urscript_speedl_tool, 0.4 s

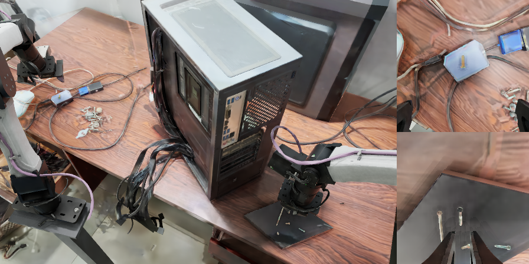R 261 784 332, 0 100 -1, 89 0 -45, 12. L -518 699 764, -6 97 25, 98 1 19, 89. Camera 827, 0 79 61, 100 0 0

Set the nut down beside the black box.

speedl(in_tool([-0.135, -0.032, 0.017, -0.01, 0.00, -0.43]), a=5) # right
rq_move(193) # right
speedl(in_tool([0.000, 0.000, 0.000, 0.00, 0.00, 0.00]), a=5) # left
rq_move(0) # left
